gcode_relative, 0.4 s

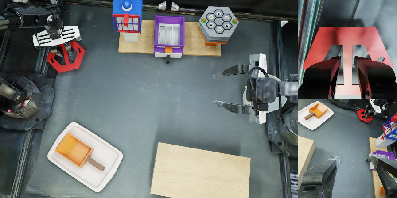R 7 -130 303, 9 83 -55, 94 12 33, 52. L 192 360 26, -1 0 -100, 36 -93 0, 19. Camera -225 24 916, 29 2 -96, 10 -99 1

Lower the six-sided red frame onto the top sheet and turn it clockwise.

T1 G91 G1 X0.0 Y0.0 Z0.0 A0.0 B0.0 C0.0 S52.2
T2 G91 G1 X0.2 Y0.5 Z9.2 A0.0 B0.0 C0.0 S4.7
